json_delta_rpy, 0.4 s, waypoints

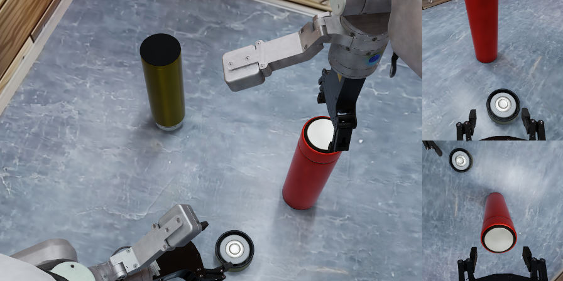R 473 -174 267, 1 -3 -100, 93 37 -1, 70. L 309 -53 75, 61 -58 -54, -69 -73 1, 69. Camera 85 -114 865, 46 13 -88, 28 -96 1

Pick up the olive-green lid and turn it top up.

{"right": {"position": {"x": -0.2, "y": -0.2, "z": -0.3}, "rotation": {"roll": 0.3, "pitch": 0.0, "yaw": 0.1}, "grip": 1.00}, "left": {"position": {"x": -9.8, "y": -4.5, "z": -2.4}, "rotation": {"roll": 4.5, "pitch": 5.0, "yaw": 1.8}, "grip": 1.00}}
